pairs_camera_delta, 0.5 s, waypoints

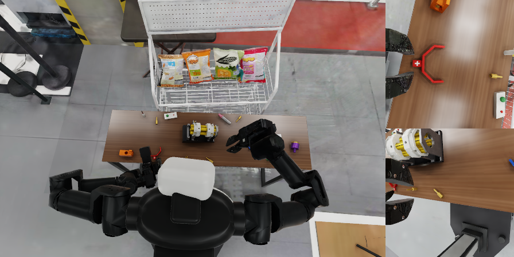R 178 96 1177, -51 41 75, 4 89 -46, 23. L -215 175 1302, -6 -15 99, 99 -14 4, 30. Camera 1327, -1 -35 -94

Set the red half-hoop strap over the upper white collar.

R: position x=+0 y=+0 z=+0 grip=-1 | L: position x=-1 y=-2 z=+17 rotation rx=+0.1 ry=+0.0 rz=+0.1
